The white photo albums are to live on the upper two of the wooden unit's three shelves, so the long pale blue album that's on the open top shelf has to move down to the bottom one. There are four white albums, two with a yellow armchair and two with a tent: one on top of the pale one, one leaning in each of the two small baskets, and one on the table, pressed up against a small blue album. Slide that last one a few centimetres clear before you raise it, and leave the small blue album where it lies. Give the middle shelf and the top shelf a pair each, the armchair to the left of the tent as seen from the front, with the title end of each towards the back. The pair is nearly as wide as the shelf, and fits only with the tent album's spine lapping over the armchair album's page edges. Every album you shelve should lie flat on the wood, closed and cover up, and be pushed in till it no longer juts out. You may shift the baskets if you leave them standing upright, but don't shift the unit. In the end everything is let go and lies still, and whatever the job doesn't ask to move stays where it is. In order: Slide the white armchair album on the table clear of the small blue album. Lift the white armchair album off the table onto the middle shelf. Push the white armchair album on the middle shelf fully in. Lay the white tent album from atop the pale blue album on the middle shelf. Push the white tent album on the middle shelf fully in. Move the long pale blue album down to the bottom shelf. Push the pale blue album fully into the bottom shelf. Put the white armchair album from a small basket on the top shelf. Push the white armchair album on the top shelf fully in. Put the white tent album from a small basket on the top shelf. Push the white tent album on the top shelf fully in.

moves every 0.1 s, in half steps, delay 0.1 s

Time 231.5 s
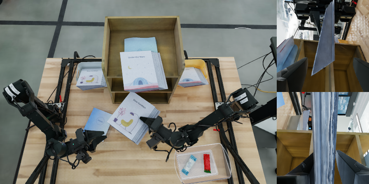C565 R502704310418505558494400501022 L464704291593501536502600492056

L510494498504498497500
L508496498504498499500
L510496500504498501500
L510494498502498500500
L510494498502498498500
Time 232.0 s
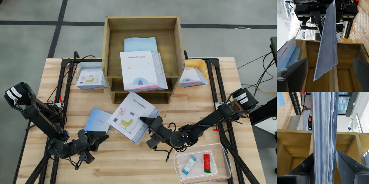C565 R502704310418505558495400501022 L466704291593499538503600496056

L508496498504496497500
L510496498
L506496501
hold
hold
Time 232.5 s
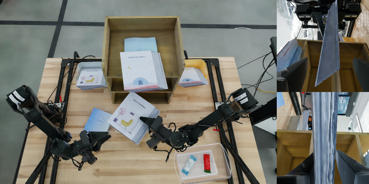C565 R502704310418505557495400501022 L468703291592498540503600498056

hold
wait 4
L511500504
L520502510
L525502513502500500500
L525502511
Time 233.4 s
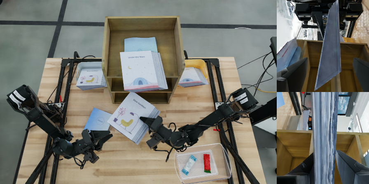C565 R502704310418505557495400501022 L471703292592497540504600498056

L523502512
L520502510502500498500
L518502509
L516500507
L516500507
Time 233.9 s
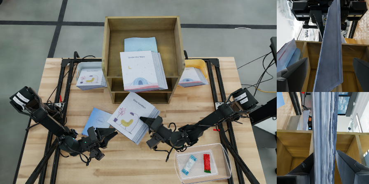C565 R502704310418505557495400501022 L476703295592496539505600499056

L515500505
L513500505
L511500506
L511500504
L509500502
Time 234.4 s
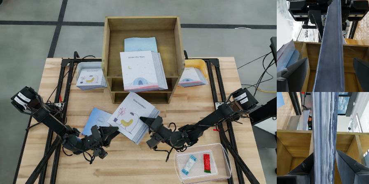C565 R502704310418505557495400502022 L479703297592496539505600499056

L507502503
L507502505
L509500504
L511498502
L511500504
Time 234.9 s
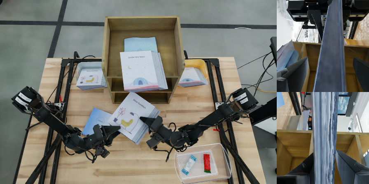C565 R502704310418505557495400502022 L481703297592496539505600499056

L509502504
L509500504
L507500503
L509500502
L509500502
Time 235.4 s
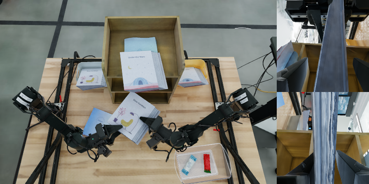C565 R502704310418505557495400502022 L483703298592497539504600499056

L505502503500498500460
L500500502500500500460
L500500500500500500460
L500502500502500500470
L500502502500500500470
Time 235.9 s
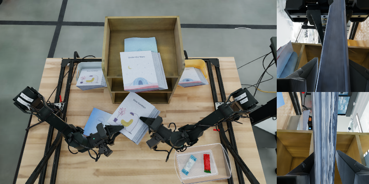C565 R502704310418505557495400501022 L484703299592496539505600498031

L500500500500500500470
hold
hold
hold
hold
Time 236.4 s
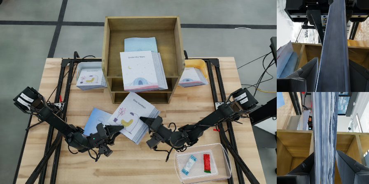C565 R502704310418505557494400501022 L484703299592496539505600498031

R500498500500500500534
R500498502498500500534
R523498483498500500529
R548502464500500500510
R538504474
R540502474
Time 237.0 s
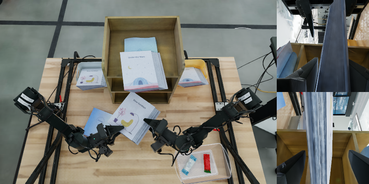C565 R507703306418505557496400502054 L484704298592497539504600499031

R549502468
R537504472
R537498480500500498500
R543492479
R542492477
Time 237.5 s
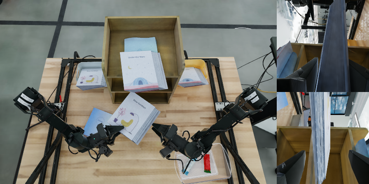C565 R516701299418505557496400502055 L484704298592497539504600499031

R548474486
R563456489501500496500
R544468493
R514490499
hold
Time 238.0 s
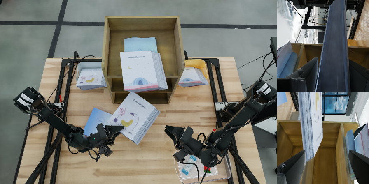C565 R528694296418505557495400503055 L484704298592497539504600499031

hold
hold
hold
L503500514500494500490
L503500524500490502490
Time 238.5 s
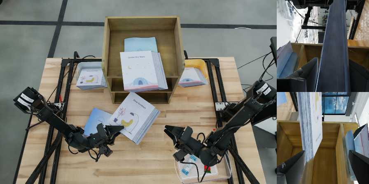C565 R527694296418505557495400502055 L484704299592497540504600499031

L504500532500488502490
L504500532500488500490
L504500532500486500490
L504498528498488500490
L504500530498488502490
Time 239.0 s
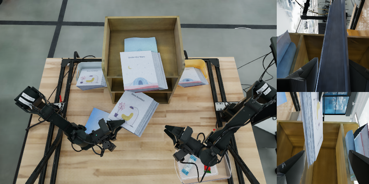C565 R527694296418506557495400502055 L485703306587497549504600499031

L504500530500488502490
L504500530500488500490
L502498530500488500490
L502498532500488502490
L504498528500488502490
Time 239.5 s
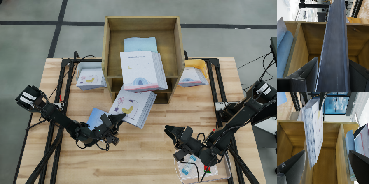C565 R528694296418506557495400502055 L486704313582498558503600500031

L504502528500488502490
L502500528500488500490
L502502532500488500490
L501500533500488500490
L502500530498488500490
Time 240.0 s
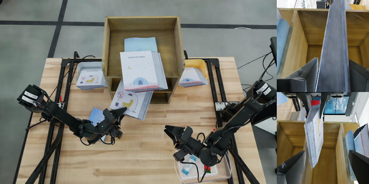C565 R528694296418506557495400502055 L486704321575498566502600500031

L501500526498488502490
L502500528500488502490
L500502529500488500490
L500500531500488500490
L500502529500488500490
